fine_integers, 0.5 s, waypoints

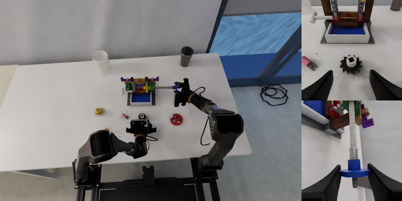R 425 -197 136, 78 47 -42, 49 -4 87, 46. L 263 15 42, 86 -4 -50, -5 -100 -1, 65. Camera -124 -39 979, 49 0 -87, -5 -100 -3
42461,-19688,13607,14478,18648,14122,4569,26258,1500,4238,27055,-743,15565,6521

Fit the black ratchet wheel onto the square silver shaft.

42464,-19684,13611,14496,18619,14133,0,30242,1307,1979,26964,-694,15623,6642
